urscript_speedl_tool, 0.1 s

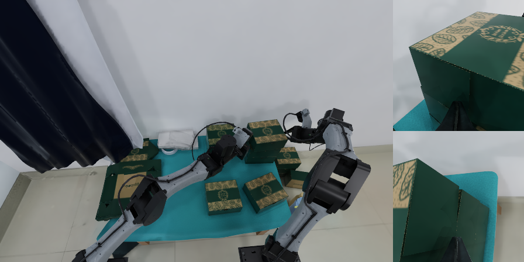R 373 676 507, -50 66 56, 85 48 20, 0. L 204 680 488, 72 21 66, 68 2 -74, 0. Camera 833, -2 78 62, 100 3 0

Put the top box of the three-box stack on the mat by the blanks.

speedl(in_tool([-0.004, -0.026, 0.012, -0.02, 0.00, 0.03]), a=5) # right
rq_move(255) # right
speedl(in_tool([0.004, 0.026, 0.009, 0.04, -0.02, -0.01]), a=5) # left
rq_move(255) # left
